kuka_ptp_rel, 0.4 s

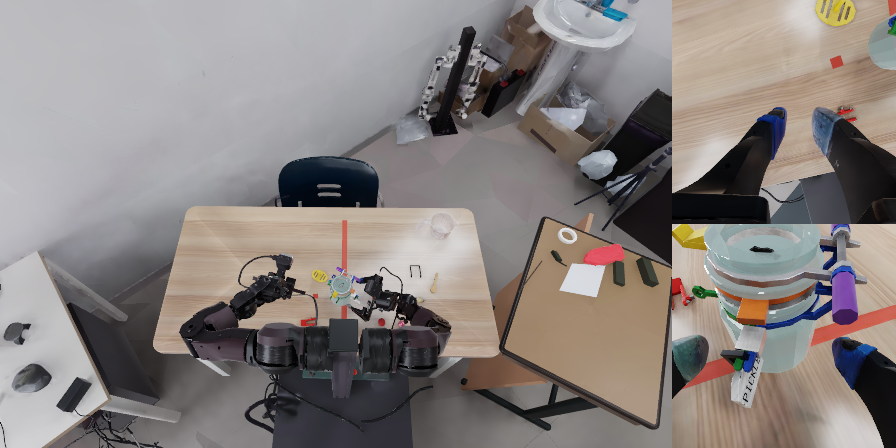R joints 27 26 -66 43 12 32 49, 284 -30 60, 31 89 -33, 94 -34 -1, 89. L joints -33 -72 52 120 -69 28 51, 263 193 185, 41 -11 -91, -27 -96 0, 19. Camera -195 22 1337, 51 1 -86, 2 -100 0

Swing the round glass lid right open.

R: PTP_REL {A1 1.88, A2 -5.51, A3 -0.77, A4 -6.77, A5 -1.04, A6 -0.41, A7 1.07}
R: GRIP(90.1)
L: GRIP(17.9)
